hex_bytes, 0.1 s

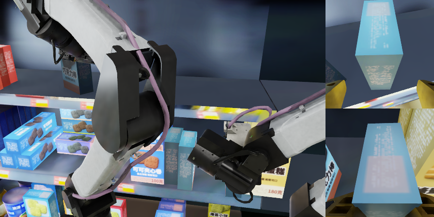R 179 376 567, 21 40 89, 98 -6 -20, 34. L -138 128 621, 36 50 79, 91 1 -42, 74. Camera 487, 0 38 93, 100 0 0

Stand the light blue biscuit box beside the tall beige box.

8058017FA800800800C1E80080080080080080034A
